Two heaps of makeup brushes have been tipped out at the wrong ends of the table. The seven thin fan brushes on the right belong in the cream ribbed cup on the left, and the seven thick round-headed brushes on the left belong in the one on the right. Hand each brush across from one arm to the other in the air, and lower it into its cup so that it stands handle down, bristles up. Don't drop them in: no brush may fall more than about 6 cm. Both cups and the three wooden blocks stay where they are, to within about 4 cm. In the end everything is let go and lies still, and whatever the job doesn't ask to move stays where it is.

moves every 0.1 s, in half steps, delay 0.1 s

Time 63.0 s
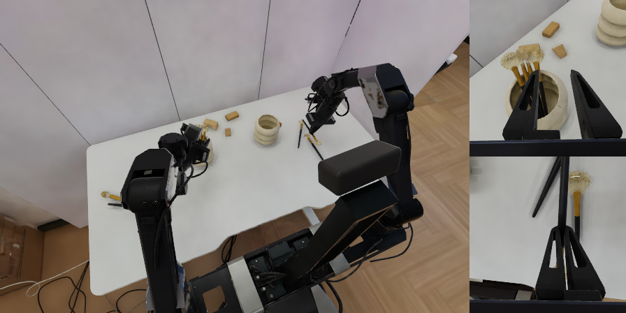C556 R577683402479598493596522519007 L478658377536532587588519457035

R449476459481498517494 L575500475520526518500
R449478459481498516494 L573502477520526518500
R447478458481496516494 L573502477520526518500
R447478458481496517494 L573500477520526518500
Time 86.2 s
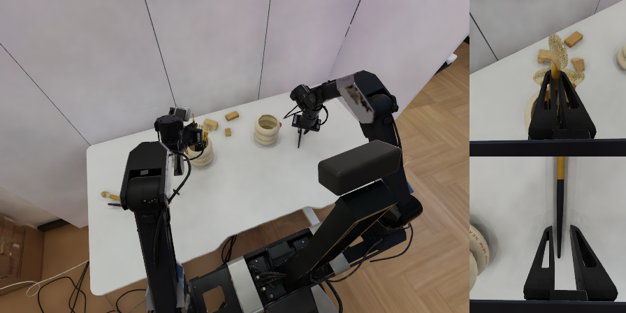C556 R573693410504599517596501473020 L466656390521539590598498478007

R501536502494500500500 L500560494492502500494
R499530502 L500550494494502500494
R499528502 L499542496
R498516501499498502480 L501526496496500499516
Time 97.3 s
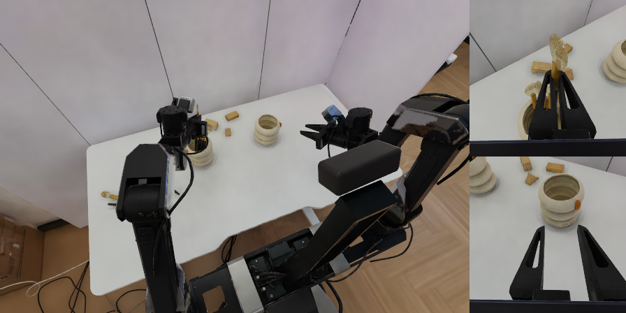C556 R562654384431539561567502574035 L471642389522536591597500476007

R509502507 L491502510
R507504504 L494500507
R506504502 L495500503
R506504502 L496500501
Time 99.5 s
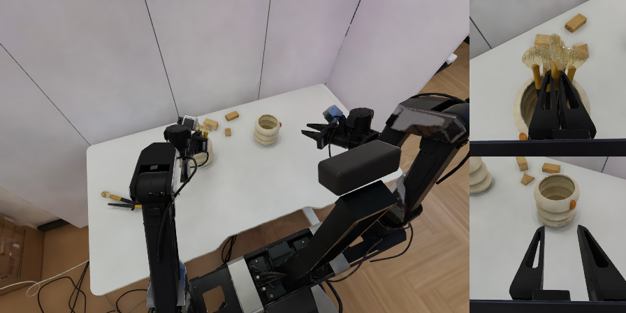C556 R563654385432538563568500573035 L469666389518542589598503479007

L505510497498502499516
L507502498500502500512
L507500498
L507500498
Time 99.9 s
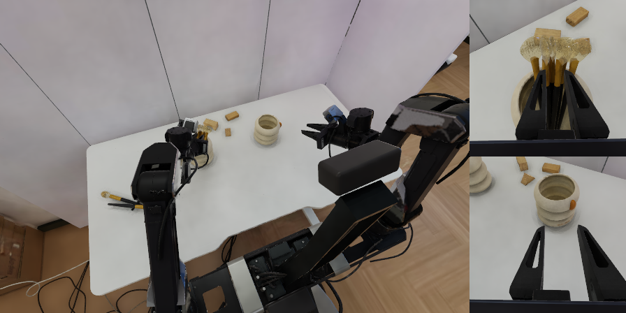C556 R563654385432538563568500573035 L469668388518543588598503478021

L507500498
L504500499
L500486485
L495472472
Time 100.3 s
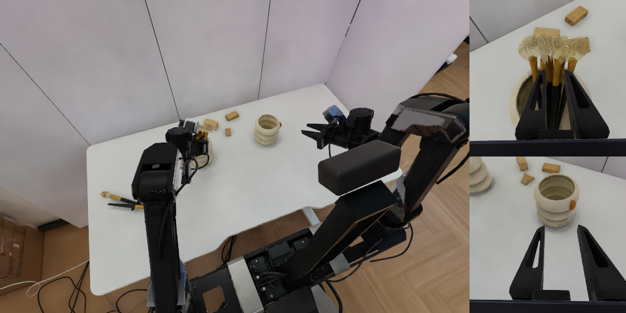C556 R563654385432538563568500573035 L469668387518544588598503478021

L483458456499494498500
L473454447497488495500
L457472446493474494540
L445486452490464493540
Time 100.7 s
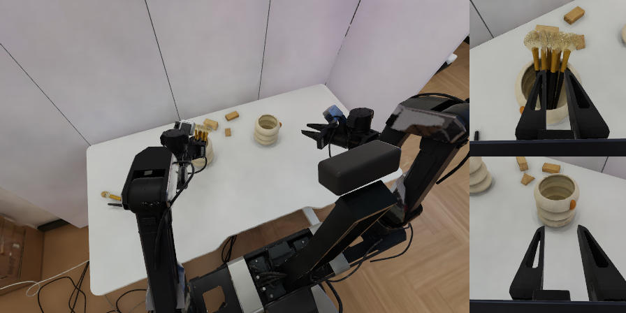C556 R563654385432538563568500573035 L465660379512545589599500486035

L446500456488462490540
L447508460488462490531
L449510461488462490518
L449508461486462490507
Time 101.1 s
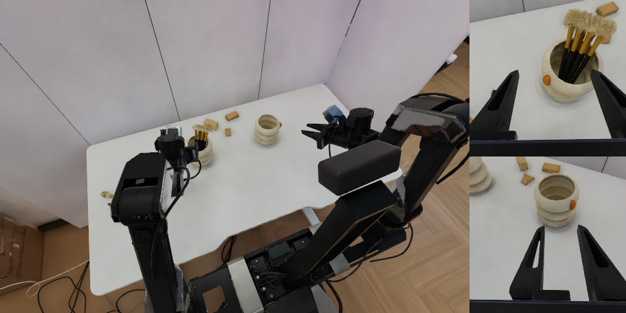C556 R563654385432538563568500573035 L455662371493552585599493513084

L446506462488462492500
L446504464488462492500
L448506463488462490500
L448504463488462490500
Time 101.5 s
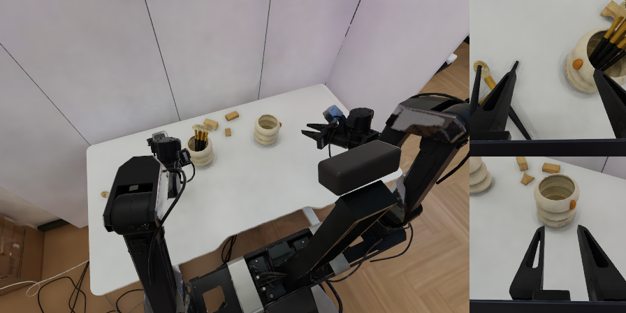C556 R563654385432538563568500573035 L446665363475562575591489539085

L447502467490462491500
L445502466490460491500
L446504464488460492500
L448502465488462492500
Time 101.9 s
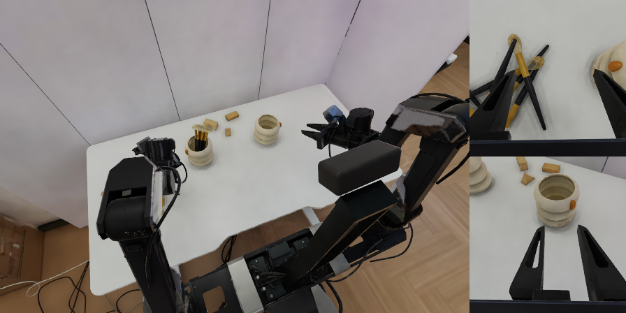C556 R563654385432538563568500573035 L436667355461570560576488564085

L447502467490462491500
L445502466490462491500
L445504466488462492500
L445504466488460492500
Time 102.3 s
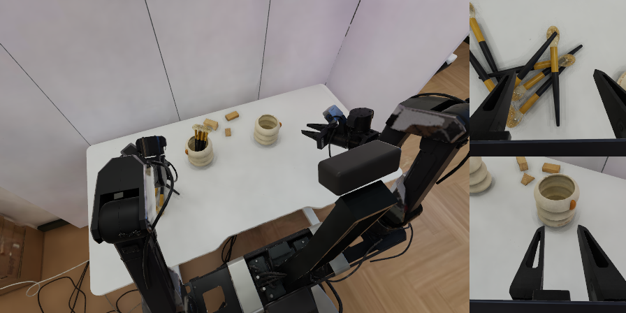C556 R563654385432538563568500573035 L426668348452577542556489582085

L448508465488460490500
L449508465488462490500
L465504478493476496500
L469502483495482496500
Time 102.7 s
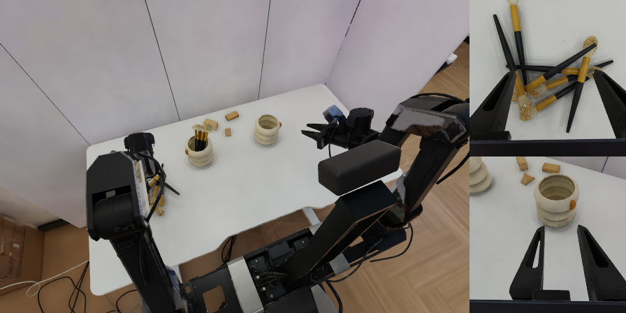C556 R563654385432538563568500573035 L418669342449582525535493593085

L470504479493480496500
L468504481493478496500
L473504484495482496500
L478502488497486497500
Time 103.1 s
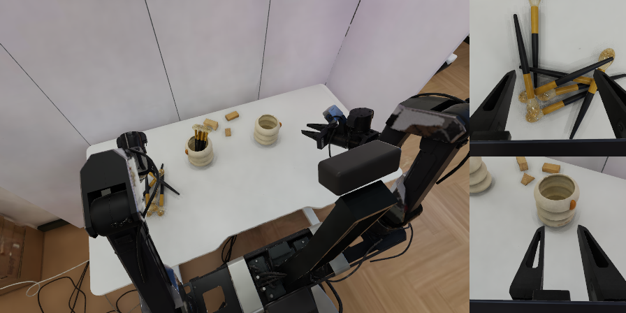C556 R563654385432538563568500573035 L414670338450585515523496597085

L480502488496486499500
L482502491496488499500
L484502491497490497500
L482502489497488497500
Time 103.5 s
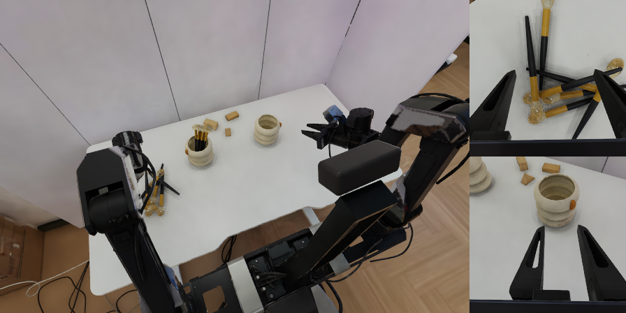C556 R563654385432538563568500573035 L411670336450586509516499599085

L486502492498490499500
L491502495
L494500498
L496500499
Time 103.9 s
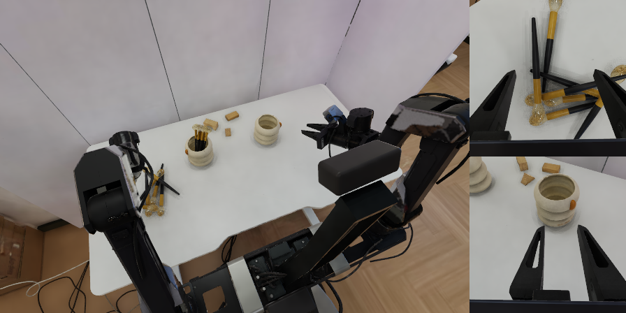C556 R563654385432538563568500573035 L410671335450586507512499599085

L496500499
L496500499
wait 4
L500512492499500489460
L500524485498500479460
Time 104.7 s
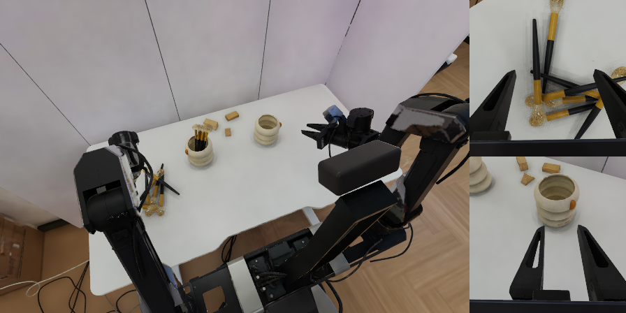C556 R563654385432538563568500573035 L409671335451587506511499599072

L497534481496498470460
L497538481496498468476
L497540481496498470489
L498540479496498470500
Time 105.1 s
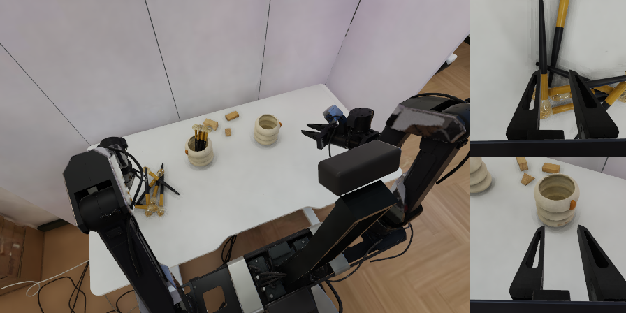C556 R563654385432538563568500573035 L409678331471596504510499599030

L497540482497498474500
L495540486498498479500
L498540493499500487500
L497540497
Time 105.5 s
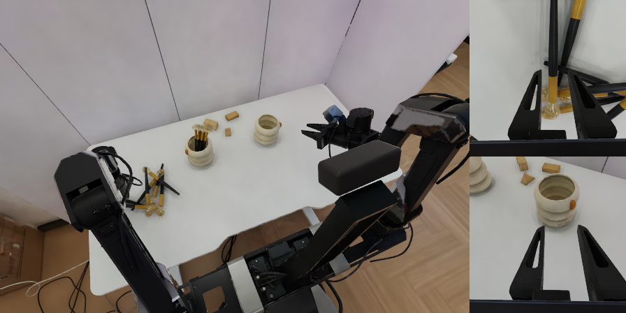C556 R563654385432538563568500573035 L408686329484599502509500600030

L498538501
L499540498
L499540498
L501538498
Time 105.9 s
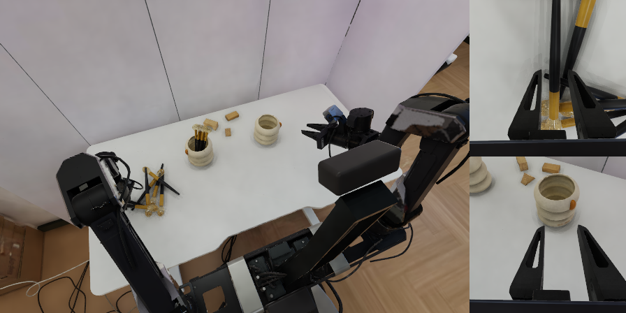C556 R563654385432538563568500573035 L407693329484599502509499600030

L502524501499500498471
L502510501501500498471
L502502501501502498484
L502500501501502498488
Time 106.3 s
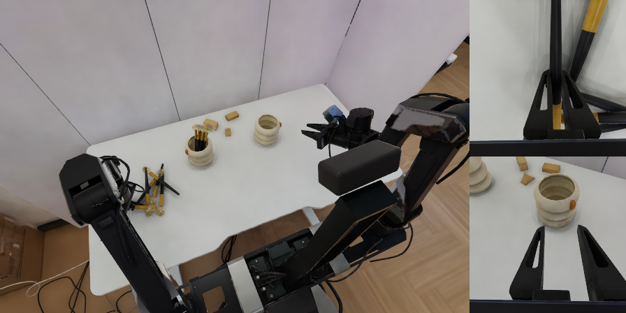C556 R563654385432538563568500573035 L407696328485599501509500600013

L501500502501500498488
L502500501502500499488
L502488501
L502474501
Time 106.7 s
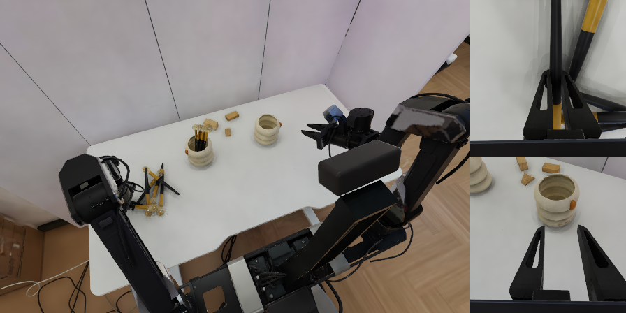C556 R563654385432538563568500573035 L407696329485599502509500600013

L502458501
L498444506
L498448506
L498456506
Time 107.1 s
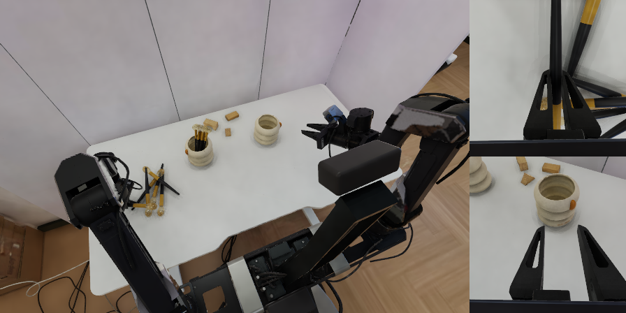C556 R563654385432538563568500573035 L407688328486599501509500600013

L499476504
L499488504
L499496502
hold
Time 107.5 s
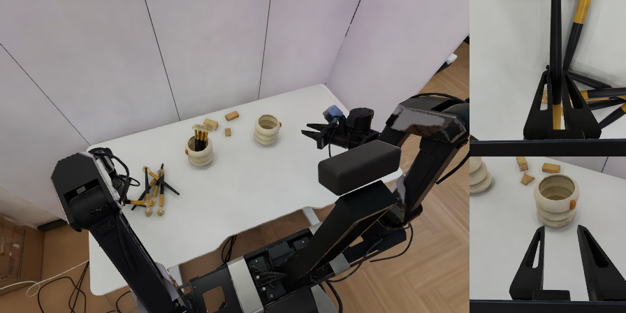C556 R563654385432538563568500573035 L407685328486599502509500600013

hold
R486500492506494500500 L517490507502506492490
R471498486513486497500 L536482514506510487490
R453502475516476494500 L550472522509514482490
R442502469521470493500 L561468527512518478490
R439502466520468495500 L562468530513518477490
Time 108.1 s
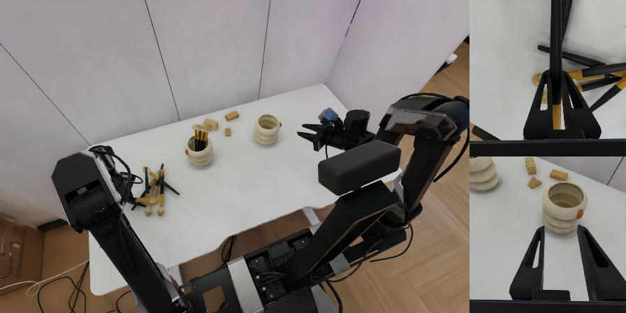C556 R555653382425533558558488581035 L416681331499600508517492598013

R439504466520468495500 L563468528513518477490
R439500466522468494500 L565470526513520477490
R438500468522470496500 L565472526512520478490
R438496468522470496500 L565474526510518478490
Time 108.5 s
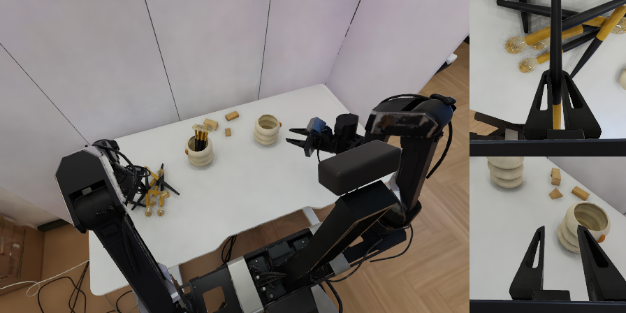C556 R544653376416528546539473588035 L429676336518597515527480594013

R438500468520468495500 L567474527511518476490
R436496468520468495500 L567476527511520476490
R438498470522470496500 L567478527511520476490
R436496468522468496500 L567480527513520475490
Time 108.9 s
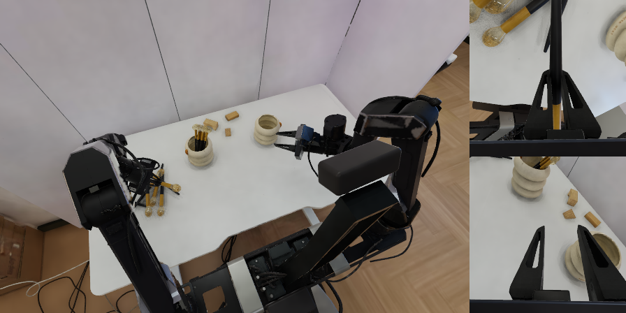C556 R533652370409525532519457588035 L442670342537591520534467588013

R438500468522468494500 L568484525511520474490
R438498468522470496500 L568484525509520475490
R438496468520470495500 L570486526511520476490
R439498466520468495500 L572486526511520474490
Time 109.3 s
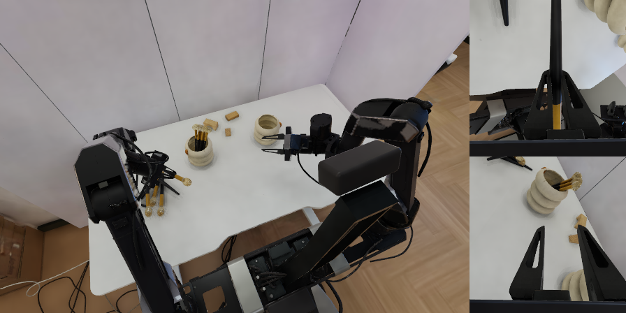C556 R521653365405526516499444583035 L455666347555580521538453579013

R438494468522470496500 L570488524511520474490
R438496468522470496500 L570490526511520474490
R439496466522468496500 L570492526511520476490
R438496468522468496500 L572494526511520476490
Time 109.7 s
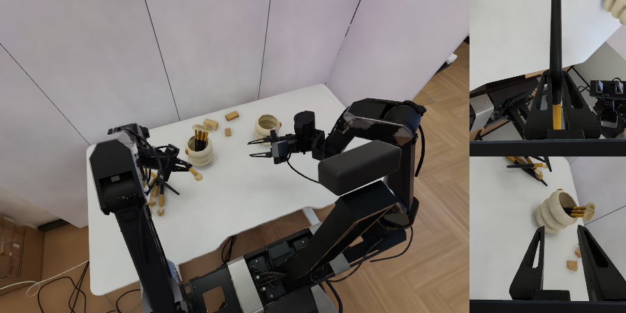C556 R510652359404529501480431570035 L468663352572567519538439569013

R442496469520472495500 L568494523509520475490
R460496479511482497500 L546500515504514485490
R466496480511484499500 L538502513506510487490
R468498481511482499500 L538498513506510485490
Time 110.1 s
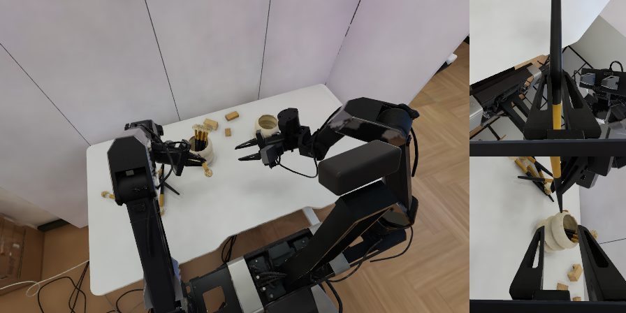C556 R502652355406532491469425558035 L478662355582555515536431563013

R468498481511482499500 L538498513506512487490
R471498484509486498500 L534500512505510491490
R482496489504492499500 L521504506502506494490
R487498488504494499500 L517500505502504494490
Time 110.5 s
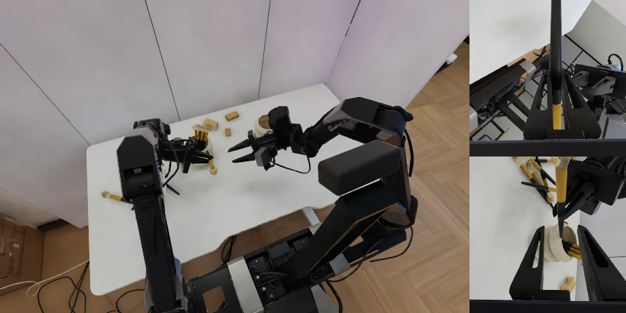C556 R497652353407534484463422551035 L483661357586549512534426557013

R486498490504492499500 L517498505502504494490
R485500487504492499500 L520500503502506494490
R486500490504492499500 L520500503502506494490
R487500488504492499500 L519502505502506494490
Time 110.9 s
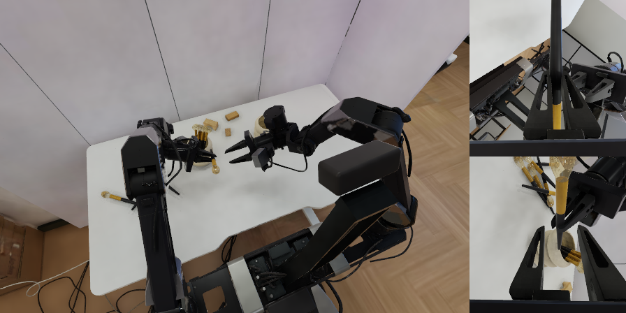C556 R495652352408535482460421546035 L486660358589545510533423555013

R484498489504492499500 L519502505504506495490
R489498489502494499500 L513502504
R494498492 L508502500
R498498493 L504500499
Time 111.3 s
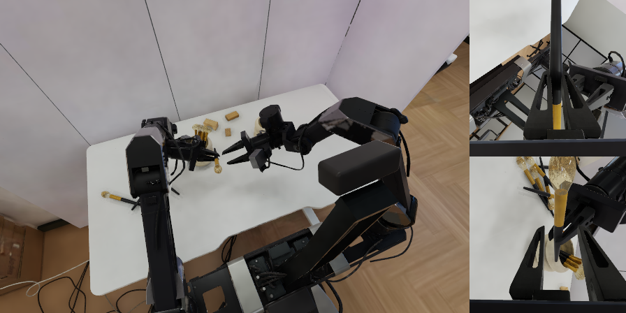C556 R494652351409536480458420544035 L488661359590543509532422554013

R497498495 L504500499
R497498495 L504500499
R499500496 L504500499
hold
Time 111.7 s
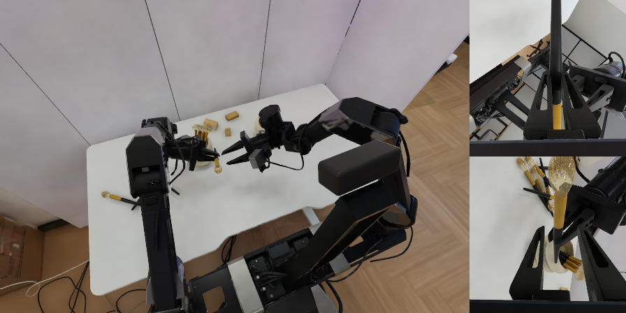C556 R493651351409536479458420543035 L488661359590543509532422554013

hold
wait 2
R483506495500500500493
R467512491498500499493
R460518487498500499495
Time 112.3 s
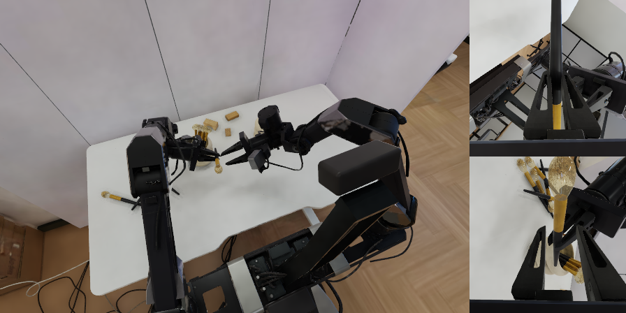C556 R491652350409536478458420543029 L488661359590543509532422553013

R460518489
R474510495500502500471
R490504499500502500472
R499500504500502500485
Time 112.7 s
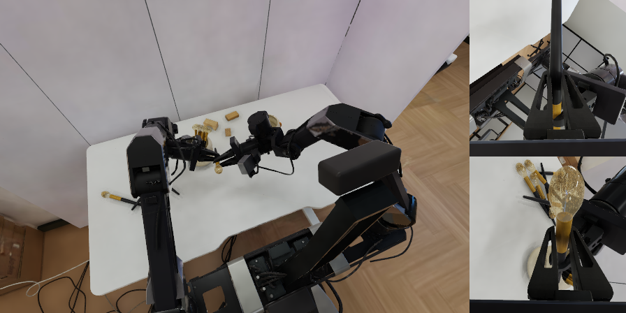C556 R486655348409536478458420543013 L488661359590543509533422553013

R499498502500500500488
R499500502500500500488
R499500502500502500488
R501500502 L500500500500500500514
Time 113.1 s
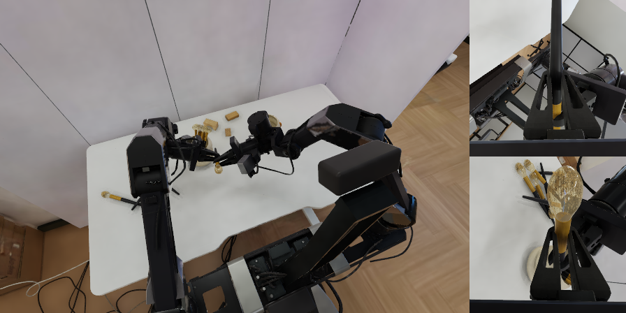C556 R485655348409536478458420544013 L488661359590543509532422553013

R501500502 L500500500500500500514
L500502500500500500511
hold
hold
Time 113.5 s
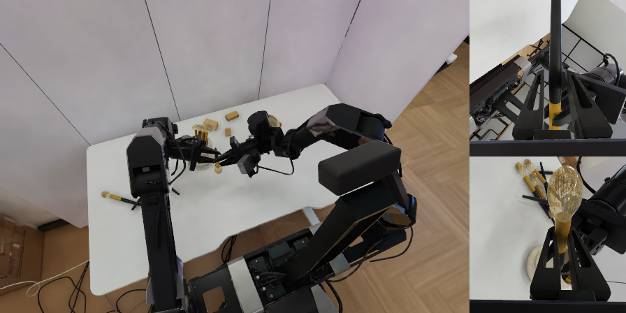C556 R485655348409536479458420544013 L488661359590543509532422553025

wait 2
R504498501 L482492499
R508498502 L462482496
R518492517493508502490 L451484499501498504500
R528488533486516505490 L448494500502498507500
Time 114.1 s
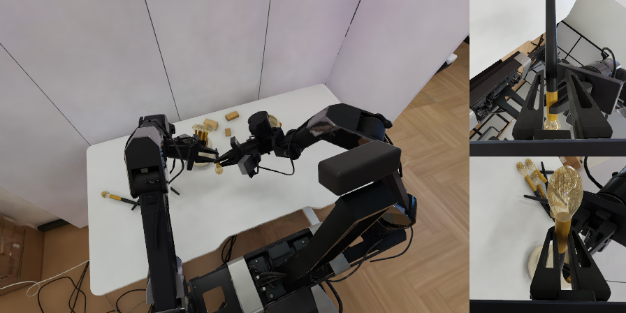C556 R487655348409536479459422546013 L484658358590543508533422553025

R540484551482524505490 L445504495507500519500
R547482556478528506490 L438514493508502529500
R550482559478530506490 L436514493512502532500
R550482559479530507490 L440510494514502531500
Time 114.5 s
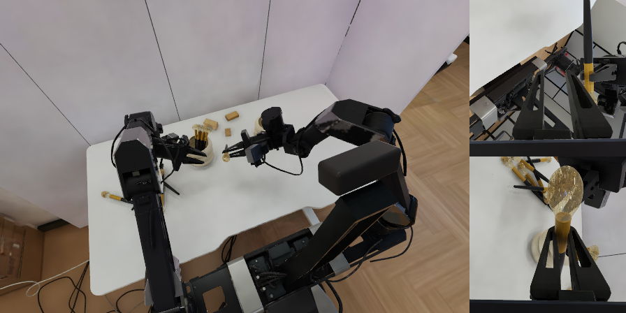C556 R495652359405530491472429565013 L473661356581557509547426548025

R548482559478530504490 L440510492516504533500
R548482559478530504490 L441512490514502533500
R550480559478530506490 L441514490512502532500
R550482558478530506490 L439514489512502532500
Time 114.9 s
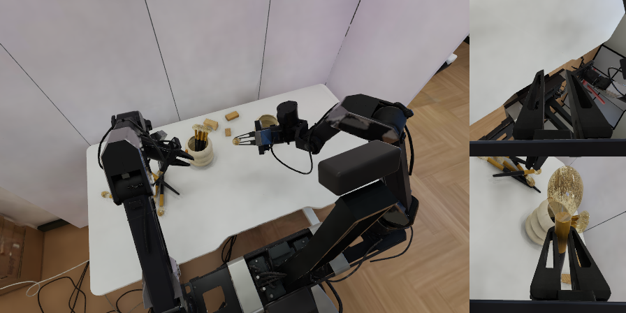C556 R504649370404527507489441580013 L462664355566574513565435539025

R550482559479530507490 L441514490512502532500
R549482557479530507490 L441514490512504532500
R550482558478530506490 L441512488512504532500
R550482558478530506490 L439514489514502533500
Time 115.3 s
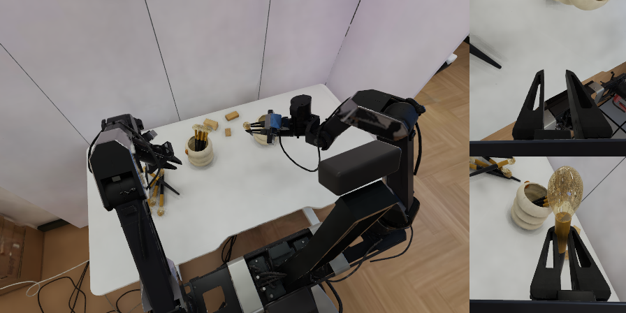C556 R513646381406525522509456589013 L451667354548586518580448532025

R550480559478530504490 L441512488514502533500
R549482557478530504490 L442512486512502532500
R550480559478530506490 L442514486512502532500
R548478559479530507490 L441514488512502532500
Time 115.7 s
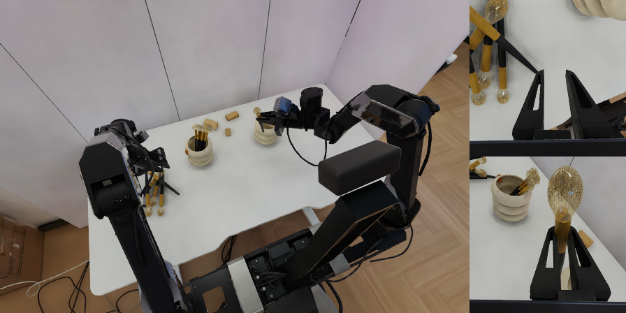C556 R522643392411527537529473592013 L440670352528593526590466526025

R544480564479530507490 L442514486512502532500
R537482562480528505490 L444512486510502532500
R524486542489518503490 L464508488505502518500
R511488536491516504490 L469508491506502516500
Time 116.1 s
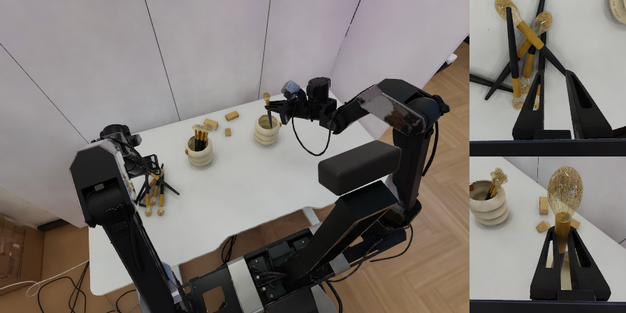C556 R529641402418531548546486587013 L430672350511594532596482522025

R506492539488516505490 L467508493507500519500
R505494541489516503490 L467508491505500518500
R505500535489514501490 L474506491505500514500
R501500527493510502490 L477504494503500511500
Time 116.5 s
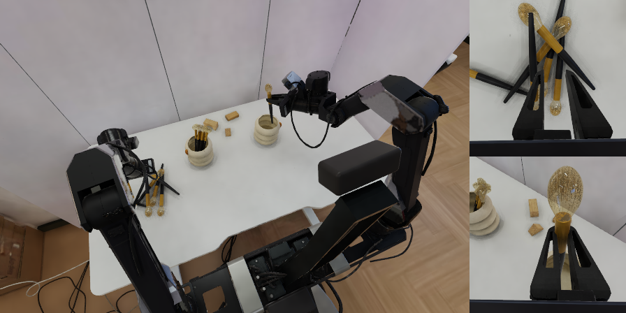C556 R530640409423533554556495583013 L425674350500593536598492520025

R498498522496506501490 L481502493504500509500
R499502520496506501490 L483502495504500507500
R497500518496506501490 L483502493502500507500
R497502518496506501490 L483504493502500507500
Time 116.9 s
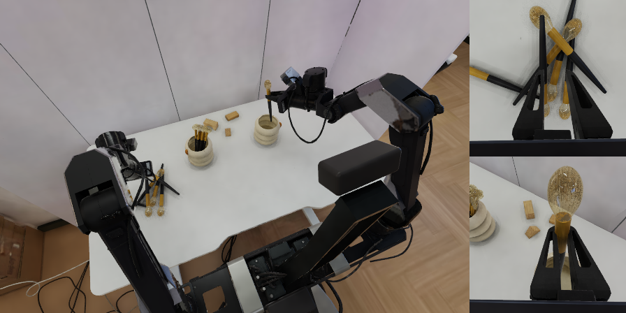C556 R530640412425534556559498580013 L422674349496592538598496519025

R497500518496506501490 L485502496502500509500
R498500514 L487502494500498506500
R500500508 L492500498
R501500504 L495500496
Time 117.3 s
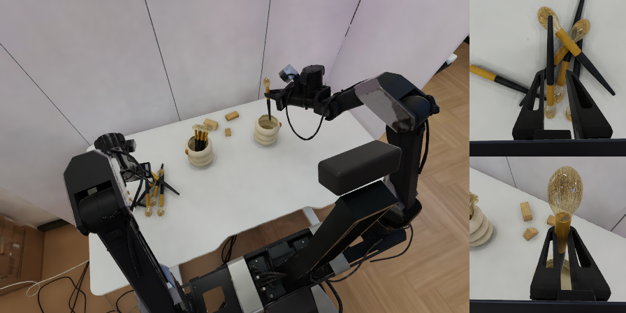C556 R529640414426535557561500579013 L421675349493592539598499519025

L495498496
L495498496
L495498496
L496500499
hold
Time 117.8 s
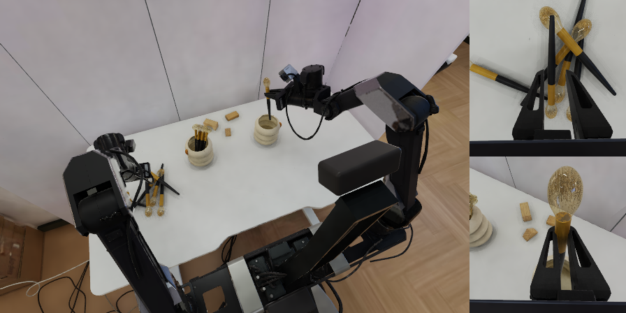C556 R529640415426535558561500579013 L420675349492592539598500519025

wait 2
R501520498499500498490 L499512502492500498500
R499542498495500495490 L500524506484500498500
R499566496492500492490 L501540513474500495500
R499578496492500492490 L506552516469502493500
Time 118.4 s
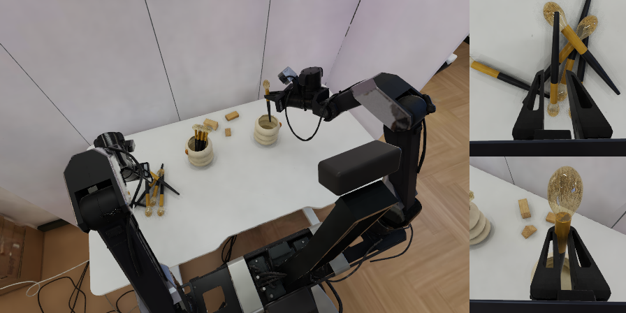C556 R529646415427539557562501579013 L419678348493595530598501520025

R499580496492500490490 L505554518473502493500
R499578496492500490490 L505550518479502494500
R498568493494498492490 L503542513488500497500
R496560493494498492490 L503536511
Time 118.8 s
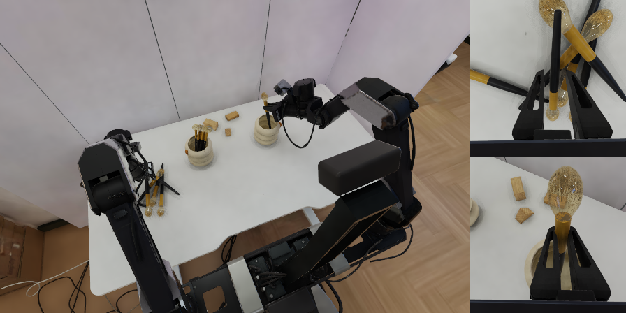C556 R530660415430545555562501578013 L419687351497599515598500520025

R496550493496498493490 L504532507
R495544495498498493490 L502530507
R495524495499498498515 L505520504498502499475
R495512495499498498515 L506512500498502499475
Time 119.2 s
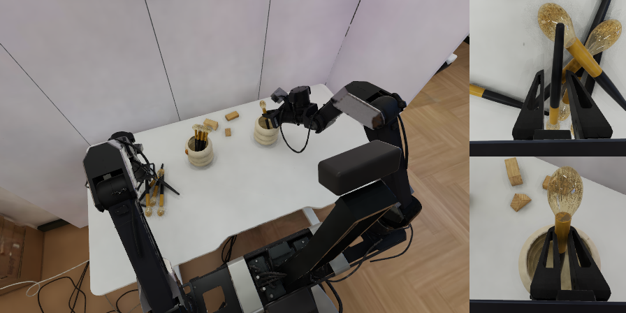C556 R530669415432550554562500578014 L419692352497599515598500520013

R495502495500498500513 L506504502500502500488
R495498495 L504502501500500500490
R495498495 L504502501500500500490
R497498497 L504502501500502500490
